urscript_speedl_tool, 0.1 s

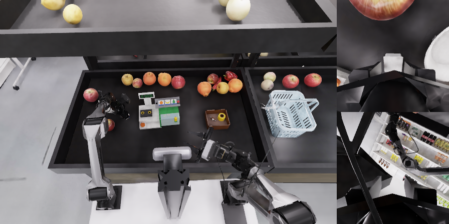R 69 743 346, -89 3 46, -40 47 -79, 42. L -305 1051 663, 22 97 14, -61 2 79, 47. Camera 1084, -2 84 54, 100 2 0

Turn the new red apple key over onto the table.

speedl(in_tool([0.000, 0.000, 0.000, 0.00, 0.00, 0.00]), a=5) # right
rq_move(127) # right
speedl(in_tool([-0.002, -0.004, -0.004, 0.00, 0.00, 0.00]), a=5) # left
rq_move(115) # left
